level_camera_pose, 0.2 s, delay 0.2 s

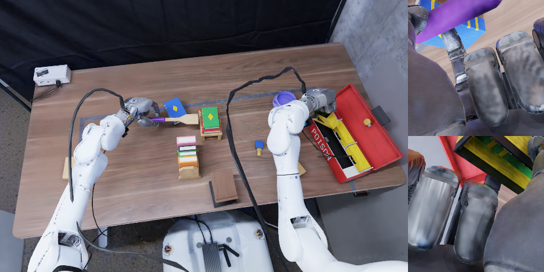R 426 871 522, 55 83 -12, -67 36 -65, 28, tips -52 -146 239, -49 -184 239, -25 -147 137, -3 -149 134, 15 -155 126. L -179 930 522, 22 98 2, -14 1 99, 15, tips -67 155 224, -70 181 226, -35 153 129, -16 156 127, 5 164 120. Camera 1038, 0 90 44, 100 0 0
R607718381555583488433536435028t500500500i500500500m500500500r500500500l500500500 L455733380522598502486501599015t500500500i500500500m500500500r500500500l500500500

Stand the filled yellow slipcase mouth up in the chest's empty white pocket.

R614715385533594497417527451000t500501500 L455733380522598502486501599000t500499500i500499500
